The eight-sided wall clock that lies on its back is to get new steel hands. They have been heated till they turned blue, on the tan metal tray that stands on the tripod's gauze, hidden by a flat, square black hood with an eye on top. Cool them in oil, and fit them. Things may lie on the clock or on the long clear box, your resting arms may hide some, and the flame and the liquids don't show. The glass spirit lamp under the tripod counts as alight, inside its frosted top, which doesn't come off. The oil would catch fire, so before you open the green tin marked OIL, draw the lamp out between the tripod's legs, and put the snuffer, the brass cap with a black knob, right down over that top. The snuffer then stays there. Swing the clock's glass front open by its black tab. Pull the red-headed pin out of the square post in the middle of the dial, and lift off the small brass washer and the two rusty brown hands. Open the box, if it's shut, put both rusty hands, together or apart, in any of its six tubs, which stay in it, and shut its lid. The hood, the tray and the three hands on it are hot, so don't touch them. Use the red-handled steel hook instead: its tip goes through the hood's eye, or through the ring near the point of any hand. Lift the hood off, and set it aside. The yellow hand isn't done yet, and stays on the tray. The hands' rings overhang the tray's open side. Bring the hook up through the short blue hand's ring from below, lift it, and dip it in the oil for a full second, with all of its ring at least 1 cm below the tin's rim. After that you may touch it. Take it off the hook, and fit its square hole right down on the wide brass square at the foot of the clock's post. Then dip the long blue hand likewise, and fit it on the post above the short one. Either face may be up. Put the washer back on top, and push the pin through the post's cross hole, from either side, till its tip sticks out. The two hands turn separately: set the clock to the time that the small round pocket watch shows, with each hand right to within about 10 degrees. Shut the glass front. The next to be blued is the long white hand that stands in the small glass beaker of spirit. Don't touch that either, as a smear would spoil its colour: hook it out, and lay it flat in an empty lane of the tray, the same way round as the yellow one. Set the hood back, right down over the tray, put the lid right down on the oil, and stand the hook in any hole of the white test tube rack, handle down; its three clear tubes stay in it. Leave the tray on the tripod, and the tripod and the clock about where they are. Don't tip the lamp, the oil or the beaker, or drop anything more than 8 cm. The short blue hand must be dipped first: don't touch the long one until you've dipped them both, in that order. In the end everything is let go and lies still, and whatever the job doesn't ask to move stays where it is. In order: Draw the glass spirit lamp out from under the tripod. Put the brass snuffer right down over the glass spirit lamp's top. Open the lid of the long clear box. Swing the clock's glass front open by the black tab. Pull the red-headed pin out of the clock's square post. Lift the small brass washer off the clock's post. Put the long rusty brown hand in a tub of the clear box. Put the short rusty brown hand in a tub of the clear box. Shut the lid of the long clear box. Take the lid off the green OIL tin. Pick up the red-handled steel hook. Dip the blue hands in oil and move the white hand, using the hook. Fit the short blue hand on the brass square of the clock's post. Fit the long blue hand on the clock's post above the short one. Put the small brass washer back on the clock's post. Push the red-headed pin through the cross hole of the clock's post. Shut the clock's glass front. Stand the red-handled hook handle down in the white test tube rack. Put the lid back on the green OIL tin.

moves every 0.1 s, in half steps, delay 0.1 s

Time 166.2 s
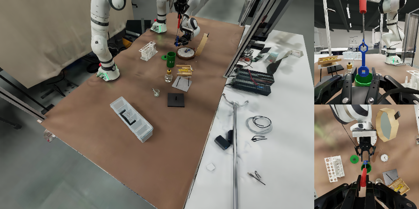C555 R541608541499600500574501433016e431561503 L541664541432502427427500568044e580594687

L500502498500500500460
L498502500500502500460
L500500500500500500460
L500500500500500500469
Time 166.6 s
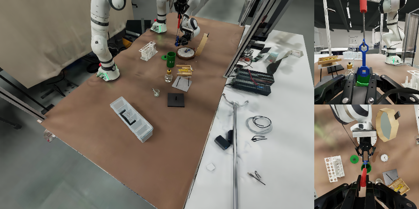C555 R541608541499600500574501433016e431561503 L541664541432502427427500568030e580594686

L500500500500500500470
L500500500500500500470
L500490502500500500470
L501482502
L506480508
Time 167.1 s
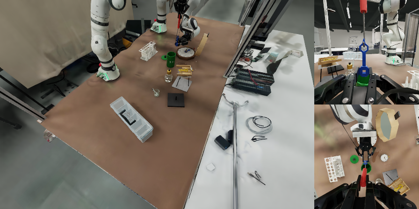C555 R541608541499600500574501433016e431561503 L541663541432502427427500568030e579593687

L511484515
L512486517
L510486517
L513488522
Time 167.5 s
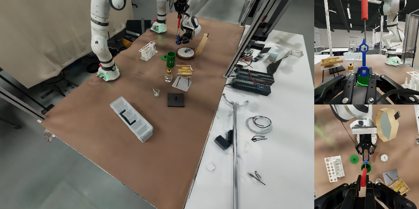C555 R541608541499600500574501433016e431561503 L544660543432502426426500568030e579591689

L518492527
L530498538505500497490
L536506546510500492490
L531516542523494481490
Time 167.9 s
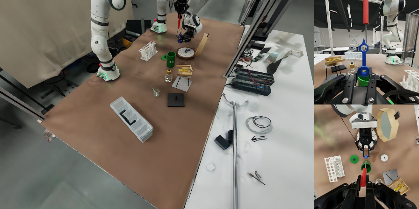C555 R541608541499600500574501433016e431561503 L550661549433506426426500567030e577585693

L527526533534490471490
L524534530546486464490
L527534531548486464490
L530540536550486465490
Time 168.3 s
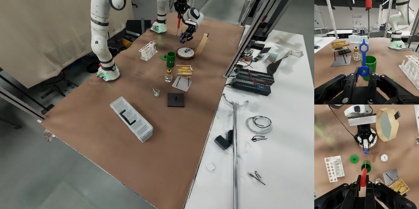C555 R541608541499600500574501433016e431561503 L557667556446543427420500559030e565570693

L532544539551486467490
L534544537553486468490
L535540535553486468490
L538542538555484468490
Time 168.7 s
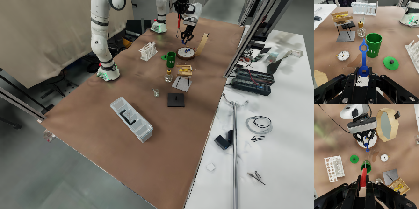C555 R541608541499600500574501433016e431561503 L564676563468577446414499550030e548559687

L538544540557484470490
L540542540558484471490
L542538537558484473490
L540532530551486477490
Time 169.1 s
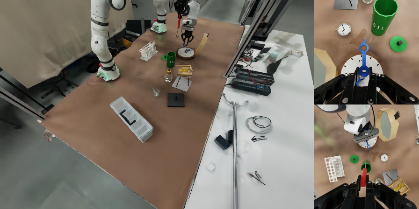C555 R541608541499600500574501433016e431561503 L571684572490597479408499540030e539559678

L533530524542488481490
L523534516525492490490
L514536510514496493490
L507524506
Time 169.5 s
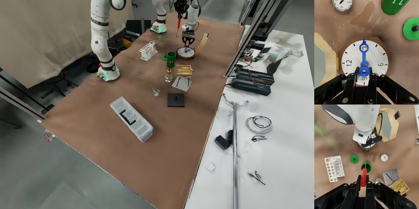C555 R541608541499600500574501433016e431561503 L575692575498600499406499535030e538563671

L505506503
L502492499
L501496502
hold
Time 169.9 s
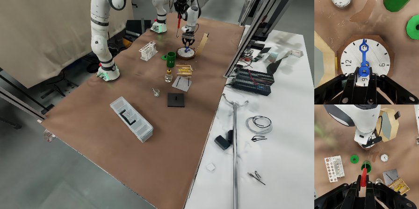C555 R541608541499600500574501433016e431561503 L575693575499600500406499535030e538564670

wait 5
L500506502
L500512502502498499490
L500510500
L501502496
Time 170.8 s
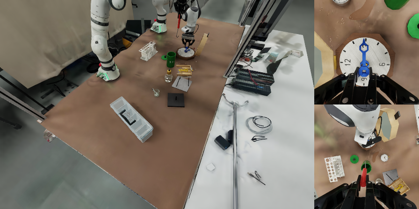C555 R541608541499600500574501433016e431561503 L575695576500600502406499534030e538564669

L500502498
L502510500
L500514500
L500516498
